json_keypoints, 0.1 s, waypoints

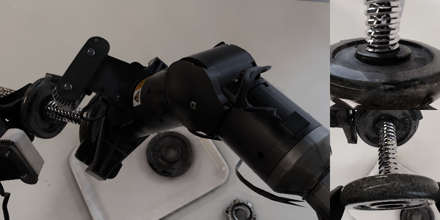R 296 85 224, 18 56 -81, 95 -31 -1, 94. L 348 214 176, 92 -34 -18, -27 -21 -94, 23. Camera 92 -18 647, 48 5 -88, 11 -99 0
{"right": {"points": [274.1, 18.0, 320.8, 241.3, 102.8, 223.9, 349.8, 67.2, 223.3]}, "left": {"points": [237.8, 255.4, 197.6, 342.7, 209.8, 155.4, 354.1, 219.0, 195.9]}}

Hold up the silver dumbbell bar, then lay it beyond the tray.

{"right": {"points": [275.1, 23.5, 318.2, 253.9, 103.0, 220.0, 339.5, 75.1, 220.1]}, "left": {"points": [237.7, 255.3, 197.5, 345.6, 212.1, 166.1, 350.9, 216.2, 184.9]}}
